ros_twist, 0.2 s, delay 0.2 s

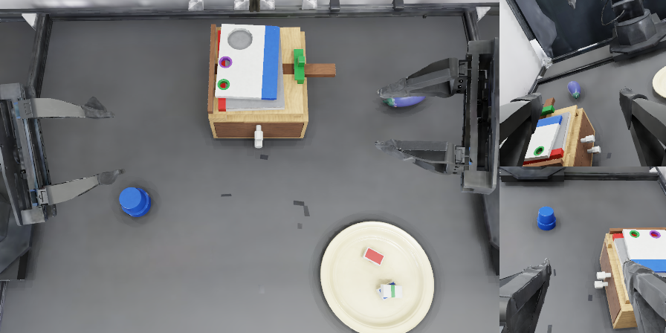R 63 -138 283, 18 93 -33, 98 -16 9, 54. L 43 169 268, 13 -99 -1, -92 -11 -38, 58. Camera -116 8 679, 30 1 -95, -1 -100 -1

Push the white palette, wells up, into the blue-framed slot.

right_twist: {linear: {x: 0.092, y: 0.062, z: -0.047}, angular: {x: -0.53, y: 0.03, z: -0.13}}
right_gripper: {position: 0.047}
left_twist: {linear: {x: 0.062, y: -0.011, z: -0.045}, angular: {x: 0.15, y: -0.53, z: 0.10}}
left_gripper: {position: 0.057}
